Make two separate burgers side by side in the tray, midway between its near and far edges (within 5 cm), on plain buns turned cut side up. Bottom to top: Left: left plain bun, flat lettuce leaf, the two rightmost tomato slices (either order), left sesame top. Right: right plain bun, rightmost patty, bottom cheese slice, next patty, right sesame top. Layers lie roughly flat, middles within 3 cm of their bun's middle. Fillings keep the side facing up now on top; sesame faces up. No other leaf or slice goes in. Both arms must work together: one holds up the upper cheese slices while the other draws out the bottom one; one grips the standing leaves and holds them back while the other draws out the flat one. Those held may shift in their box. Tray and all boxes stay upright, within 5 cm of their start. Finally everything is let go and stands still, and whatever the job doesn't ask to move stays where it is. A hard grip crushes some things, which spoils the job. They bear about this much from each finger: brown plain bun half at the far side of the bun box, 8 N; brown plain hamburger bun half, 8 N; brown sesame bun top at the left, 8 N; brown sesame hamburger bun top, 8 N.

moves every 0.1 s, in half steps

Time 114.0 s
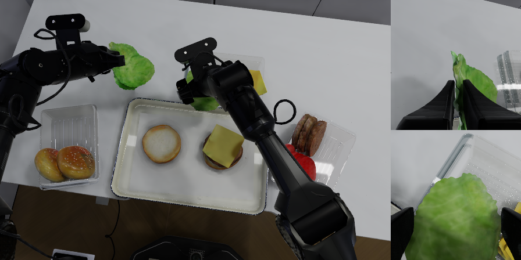C572 R500664332479587545590499543084 L453647341535574558593469483008

R447498421494482499500
R444506426496488499500
R440512428500492500500
R442514436
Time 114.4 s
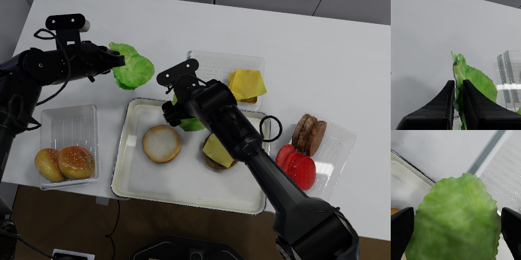C572 R493666321479589540588499548084 L453647341535574558593469483008

R438516441
R435516443
R437516445
R456510462
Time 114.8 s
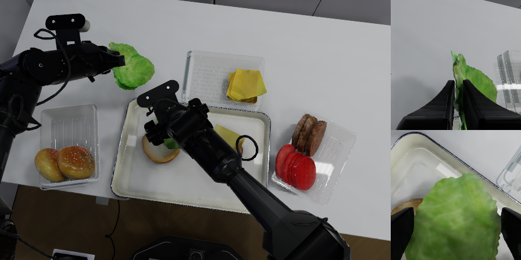C572 R483671311479589541587499549084 L453647341535574558593469483008

R463512469503500504500
R467514473
R470518474
R472520476
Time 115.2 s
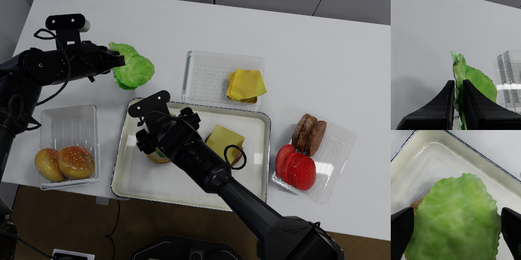C572 R479673307478588542588499548084 L453647341535574558593469483008

R477516479
R481520485
R488522488
R491526491
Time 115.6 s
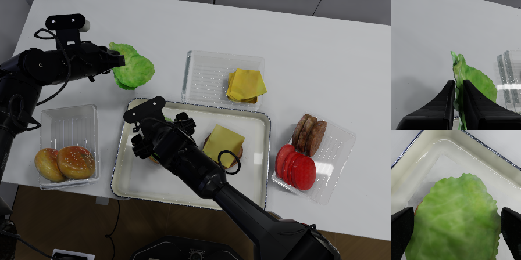C572 R477675305478588542588499548084 L453647341535574558593469483008

R491526491
R491526491
R491524491
R491518491
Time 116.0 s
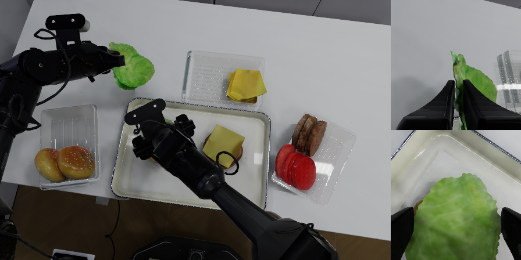C572 R476678305478588543588499547084 L453647341535574558593469483008

R493514491
R493510491
R493508491
R493508491
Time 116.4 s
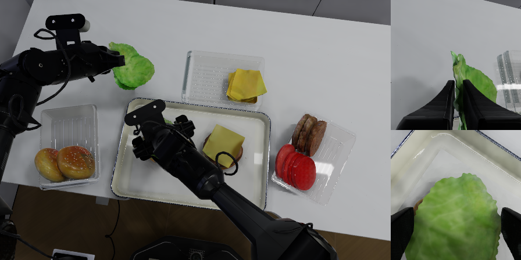C572 R476678305478588542588499547084 L453647341535574558593469483008

R493508493
R495506495
R497504496
hold
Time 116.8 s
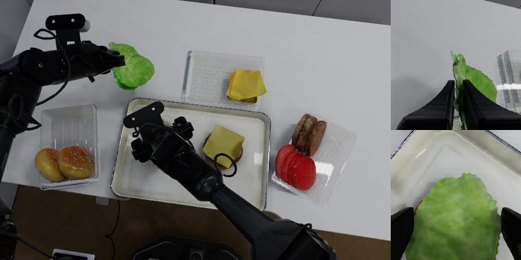C572 R476679304478588542588499548084 L453647341535574558593469483008

hold
hold
hold
R500500500500500500514
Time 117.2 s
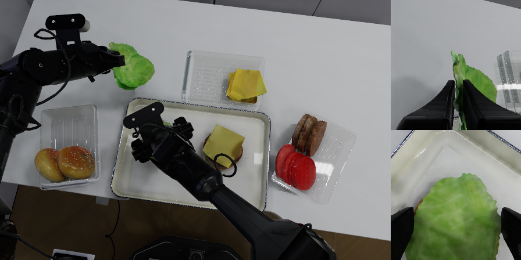C572 R475679304478588542588499548087 L453647341535574558593469483008

R500500500498500500511
R500500500500500500505
hold
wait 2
R504474497500500500505
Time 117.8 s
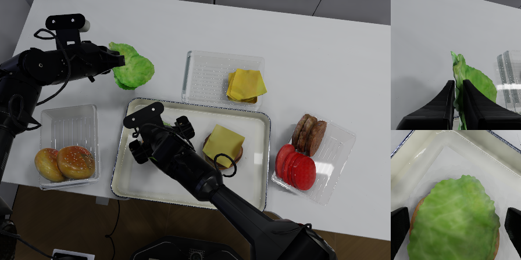C572 R475679304478588542588499548096 L453647341535574558593469483008

R507448495500500500505
R527438492498504500500 L528500500
R543432491498506502500 L559496499
R553438492498508502500 L581494500
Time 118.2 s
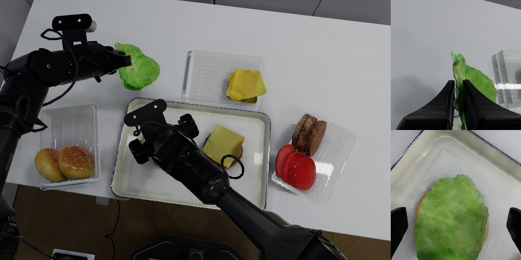C572 R478671303478588542588500547099 L459646341536574557593468483008

R546460497498508500500 L561496503
R558470495496510499500 L559498505
R572472493496512499500 L564502506
R586468493496516499500 L576504506
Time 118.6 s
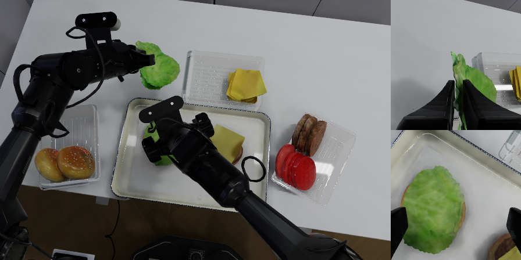C572 R487666302480588542590500543099 L470644340536573558593468483008

R564472496496512501500 L557508505
R564470494496512501500 L558508507
R571468491496514501500 L564508508
R586466491496516499500 L574508509
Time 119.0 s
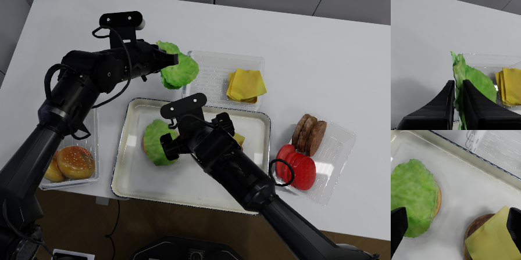C572 R498662301483589543593500537099 L481644340536573558593468483008

R592464492496518499500 L571524503
R594466492496518499500 L559538503
R592468490496516501500 L549548505
R592474490494516501500 L535550507
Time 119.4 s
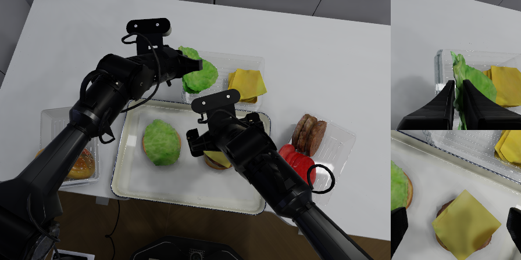C572 R512657301487589543596500527099 L492648340536574558593468483008

R592478492494516499500 L525550506
R588482490494516499500 L517552503
R590488492495526495495 L515560504
R590490492493534491495 L512566502
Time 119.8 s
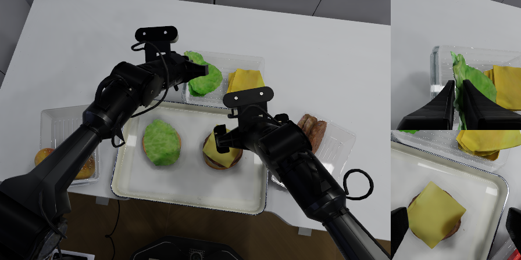C572 R524654301492590542598500519097 L494653340535573558593468484008

R594496493492542487492 L514568502
R600500495492546485492 L514570500
R603502496494548487492 L510554500498502502519
R603506496494548487492 L506536499498502502519
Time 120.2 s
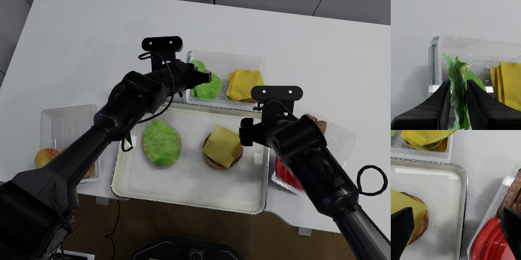C572 R538655301507592539600493496086 L496661340535573559593468484016

R603510496494548485492 L502524498498502502534
R601512497494548485492 L502516500500502502525
R572510495494534489492 L502516498500502502511
R568514496492532489492 L491496481
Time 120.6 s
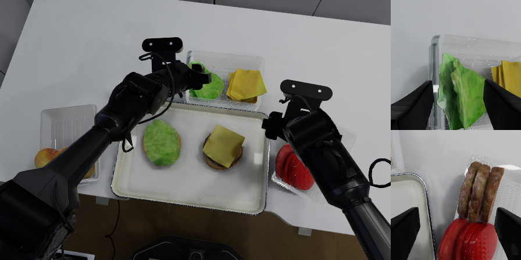C572 R553656301523591534595486472073 L496663340535573558593468484049

R572516495492534489492 L478472465
R566512496492530489492 L478462465
R572510497496532490492 L470448460500500502500
R579508498498534490492 L460446454
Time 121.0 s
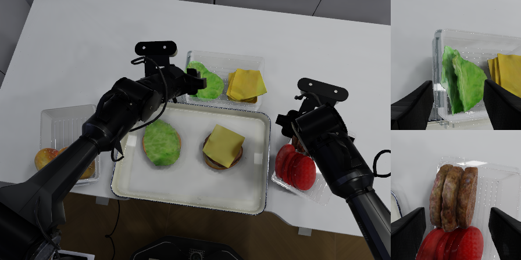C572 R563658301532591527589482458061 L493657334535573558593469483049

R564506498501528492492 L462462461499502504500
R542506496499518494492 L446472468496504513500
R521504495497510496492 L430480468495508519500
R513504492495506497492 L417482462494510525500
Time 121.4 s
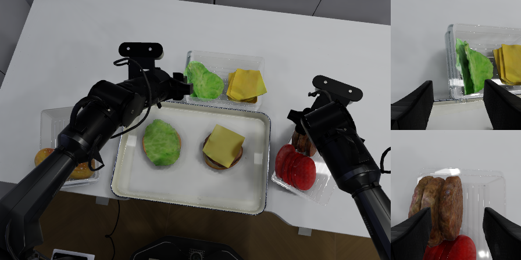C572 R568658302536590526585481450049 L484652329532576556595475481049

R513504492495504497494 L413484461494510527500
R513504492496504499500 L413486461492510526500
R511504494496504499500 L411488461492510528500
R509502495 L435492474495508521500
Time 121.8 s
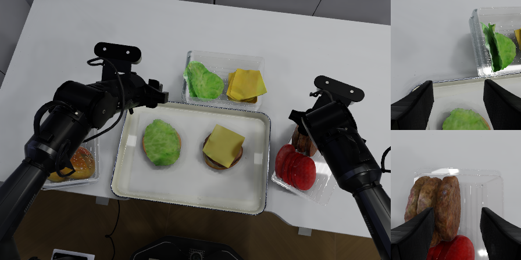C572 R569659302537590525584480449046 L472649323525582552596486476049

R505502495 L438494467495508521500
L431496460495510523500
L418496452494510527500
L438498465495508521500
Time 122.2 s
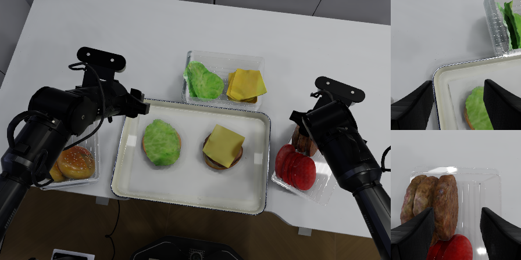C572 R570659301537590523583479449046 L462647318519585549596495471049

L439500461495504517513
L434502452495502517513
L429504444493500517506
L430506438493500517513
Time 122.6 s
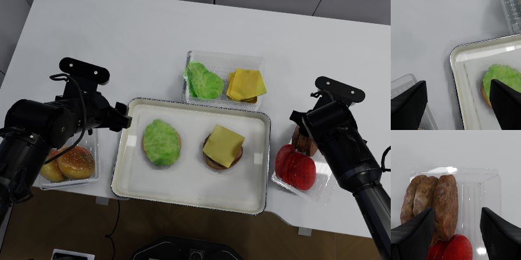C572 R570659301537590523583479449046 L453647310513588546595501470065

L431508434493500517513
L430510430491500518506
L450508451494500513500
L450508449494500513513
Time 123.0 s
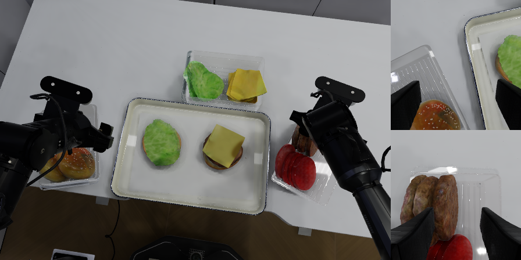C572 R570659301537590523583479449046 L444648301508590544595507470078

L446510442494500513513
L439512435492500515506
L451510447492500513500
L458508454494500511513
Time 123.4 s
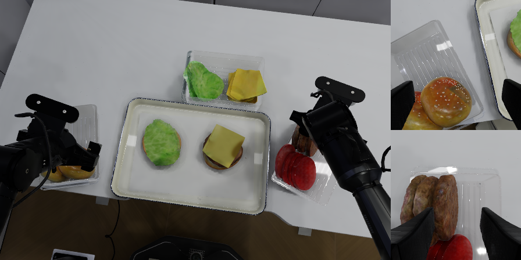C572 R570659301537590523583479449046 L437649292503591541594511469090

L461506459494500511513
L464506461493498509506
L466506465495498509500
L471506470495498509500
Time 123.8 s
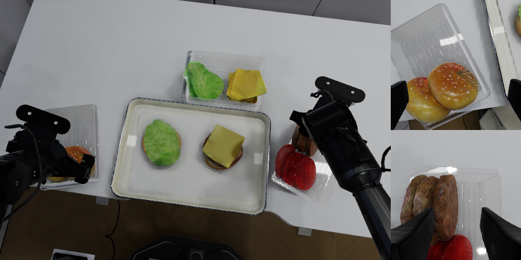C572 R570659301537590523583479449046 L433650287500592540594513469099

L476506473495500507500
L476506477495500507500
L478506477495500507500
L481506479497498507500
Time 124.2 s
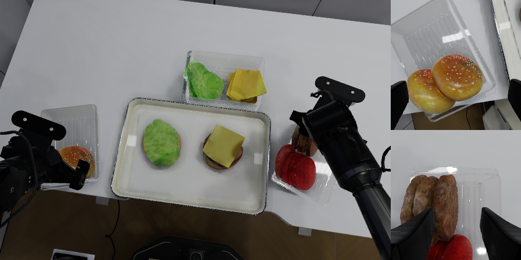C572 R570659301537590523583479449046 L431650285498592539594515468099

L481504479497498505500
L483504482497498505500
L486504486
L490504489
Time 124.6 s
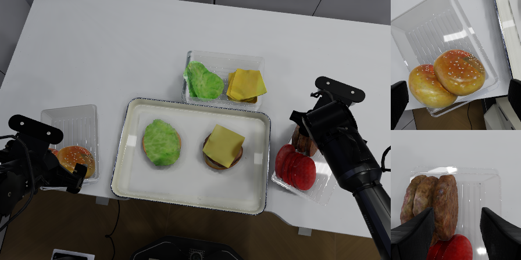C572 R570659301537590523583479449046 L429651283497592539594516469099

L491502491
L493502491
L491502491
L493502493
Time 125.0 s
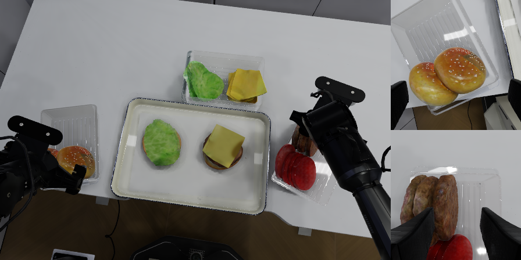C572 R570659301537590523583479449046 L429651283497592538594516469099

L495502497
hold
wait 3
R499520504498494498500
R497536507495488497500
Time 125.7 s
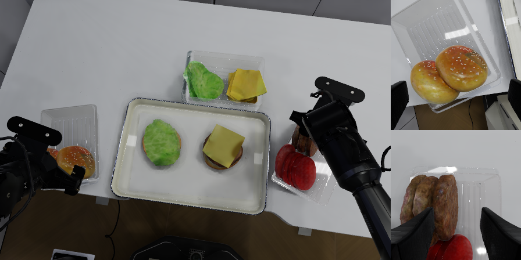C572 R570660301537590523584478450046 L428651282496593538594517469099

R499544506495488497500
R505542505497488496500
R511532504500492498500
R513526504
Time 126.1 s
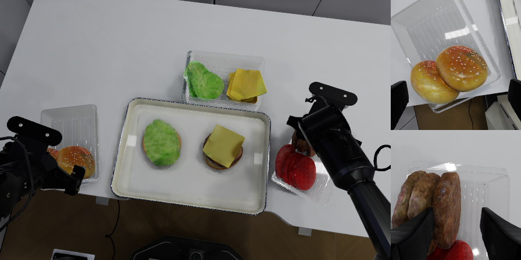C572 R570665301537590523585477453046 L428651282496593538594517469099

R510520502
R510520502
R510520502
R511522504
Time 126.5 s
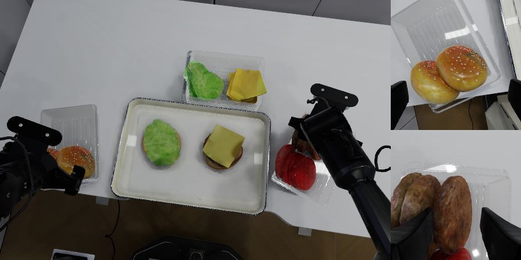C572 R572668302537590523585477454046 L428651282496593538594517469099

R509522505
R507520505
R505516503
R502512502
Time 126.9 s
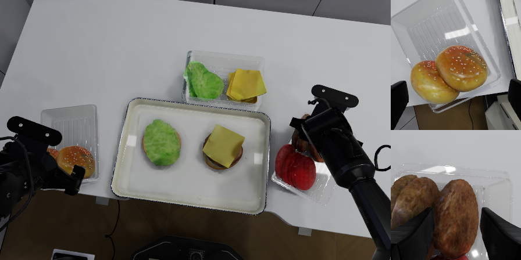C572 R573669302537590523585477454046 L428651282496593538594517469099

R500508502
R500508502
R498508502
R498508502
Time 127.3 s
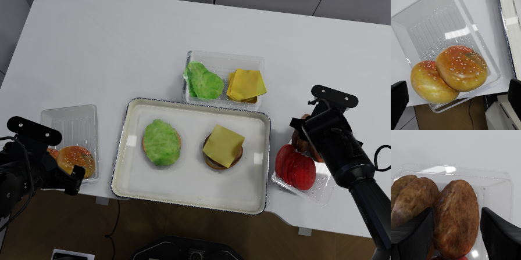C572 R573670302537590523586477454046 L428651282496593538594517469099

R498506502
R498504500
hold
hold
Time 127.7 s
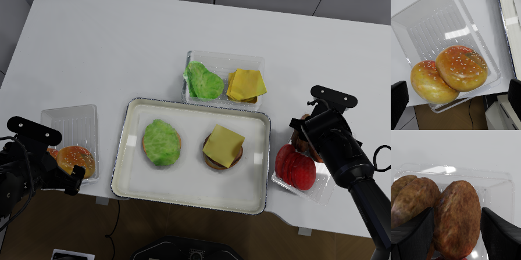C572 R573670302537590524586476454046 L428651282496593538594517469099

hold
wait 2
R501476494500500500505
R504452489500500500505
R504454487505514507509
